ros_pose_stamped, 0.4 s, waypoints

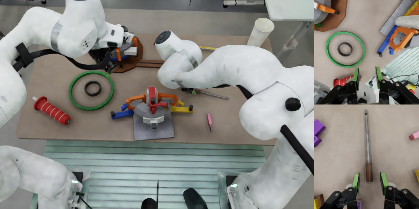R 425 -173 30, -11 -46 -88, -97 24 0, 41. L 366 193 253, 0 0 -100, -70 -72 0, 38. Camera -150 0 1036, 44 0 -90, 2 -100 1
right_pose: {position: {x: 0.4249, y: -0.1729, z: 0.0303}, orientation: {x: 0.600, y: -0.762, z: 0.150, w: 0.193}}
right_gripper: {position: 0.0410}
left_pose: {position: {x: 0.3664, y: 0.1926, z: 0.2526}, orientation: {x: 0.926, y: -0.377, z: 0.001, w: 0.002}}
left_gripper: {position: 0.0378}

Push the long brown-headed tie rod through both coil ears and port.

right_pose: {position: {x: 0.4242, y: -0.1795, z: 0.0183}, orientation: {x: 0.600, y: -0.762, z: 0.151, w: 0.192}}
left_pose: {position: {x: 0.3664, y: 0.1926, z: 0.2525}, orientation: {x: 0.926, y: -0.377, z: 0.001, w: 0.002}}
